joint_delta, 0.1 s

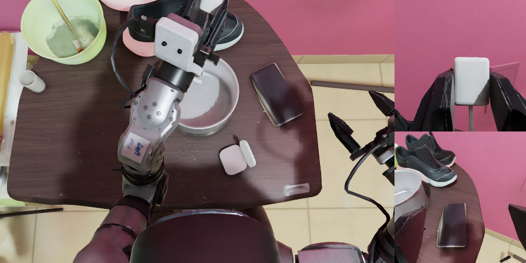R joints 8 -28 -54 -33 28 49 61, 236 -273 209, 87 39 -29, 40 -91 -2, 80. L joints -54 -3 -7 -33 -9 63 0, 367 -31 361, 83 -52 21, -53 -85 0, 30. Camera 111 12 743, 19 -2 -98, -9 -100 0

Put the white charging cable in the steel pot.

L500499500501500499500470
